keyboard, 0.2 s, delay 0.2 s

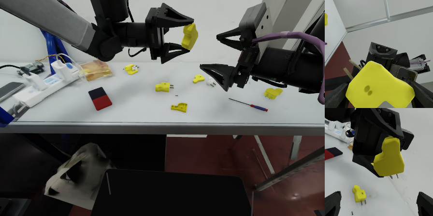R 118 139 308, -80 5 60, 51 -49 71, 80. L 56 117 352, 98 -2 -18, -6 -98 -20, 65. Camera 338, -1 72 69, 100 2 0

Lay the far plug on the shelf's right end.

L> x11
